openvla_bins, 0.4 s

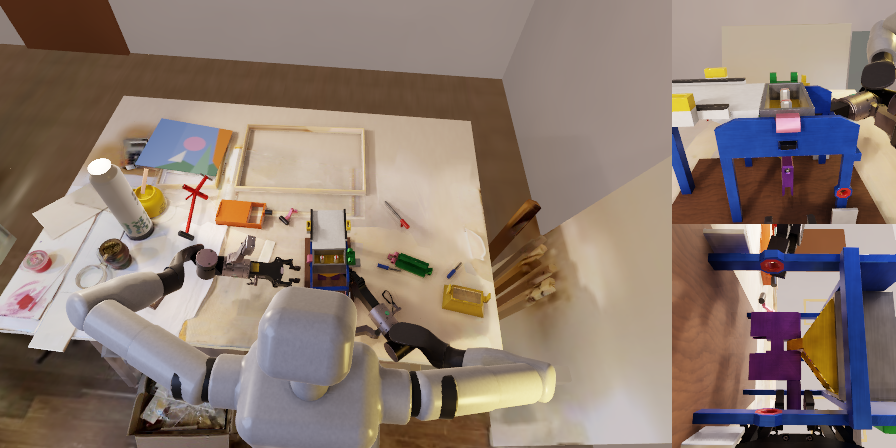R 35 148 1215, -56 -69 46, 3 -57 -82, 18. L -123 150 1225, 96 14 26, 3 82 -57, 34. Camera 1152, 3 -57 -82

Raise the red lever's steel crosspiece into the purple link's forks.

160 166 103 128 128 128 64 128 128 128 128 128 128 122
